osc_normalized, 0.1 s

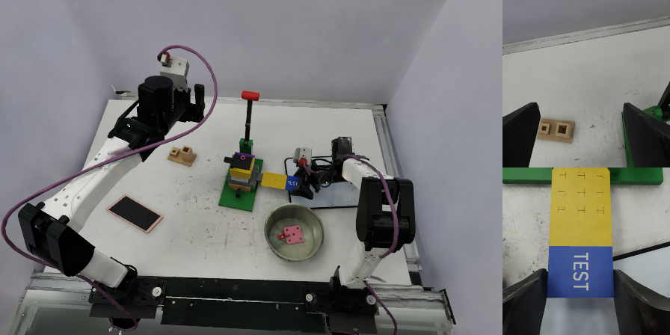R 344 -185 65, 16 83 -53, 98 -18 2, 55. L 443 140 331, 93 -17 -32, -19 -98 -3, 76. Camera -152 -48 935, 54 1 -84, 3 -100 1

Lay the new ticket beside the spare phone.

[0.000, 0.001, 0.004, 0.000, 0.000, 0.000, 0.67, 0.000, 0.000, 0.000, 0.000, 0.000, 0.000, -0.68]
